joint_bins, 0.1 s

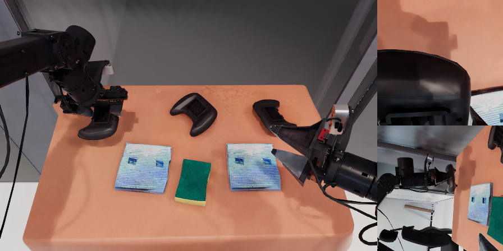R joints 2 54 15 29 -54 66, 259 -159 215, 56 81 -15, 11 -25 -96, 82. L joints -9 117 93 -50 8 -6, 437 202 88, 19 -19 -96, -11 -98 17, 69. Camera -38 -1 649, 62 0 -79, 0 -100 0

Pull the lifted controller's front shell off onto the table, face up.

128 128 128 128 128 128 255 125 118 115 139 122 137 87
